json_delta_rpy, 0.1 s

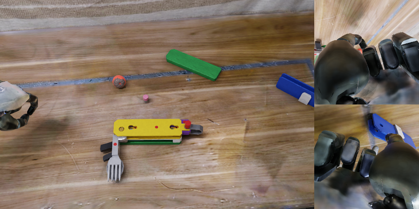R 534 -562 80, 36 35 -86, -70 72 0, 27, tips -10 -141 244, -9 -175 244, 5 -144 145, 30 -140 147, 46 -147 132. L 554 287 142, 20 -7 -98, 92 -32 21, 0, tips -37 162 223, -40 169 226, -22 150 141, 1 149 140, 15 160 128. Camera 29 42 881, 57 -9 -82, -15 -99 0

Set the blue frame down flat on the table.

{"right": {"position": {"x": 3.6, "y": 4.1, "z": -9.1}, "grip": 0.31}}
